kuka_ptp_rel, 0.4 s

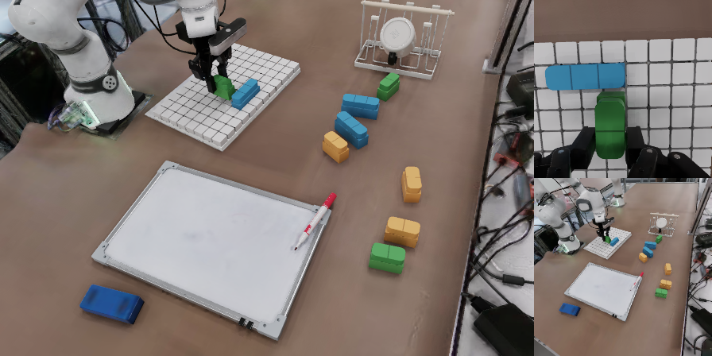R joints 16 -15 7 -167 4 152 32, 311 130 82, -1 1 -100, -20 -98 -1, 30. Camera 878 -592 740, -35 54 -77, 90 42 -11

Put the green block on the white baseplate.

PTP_REL {A1 0.04, A2 0.23, A3 -0.05, A4 -0.02, A5 0.06, A6 0.23, A7 -0.20}
GRIP(0.0)
